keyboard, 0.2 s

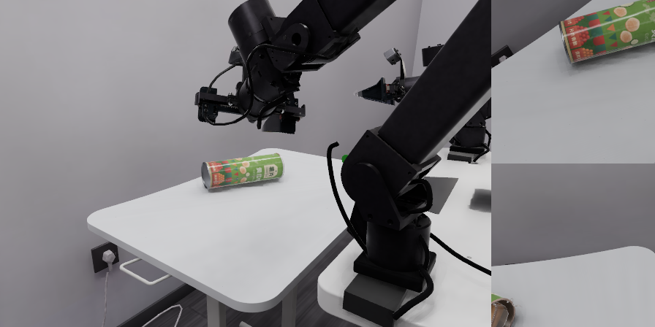R 308 112 928, -86 20 48, 51 17 84, 88. L -12 121 602, -28 53 80, 96 18 22, 88. Camera 326, 0 30 95, 100 0 0

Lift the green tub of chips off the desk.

L> a1 f2 w43 k6 e14 j2
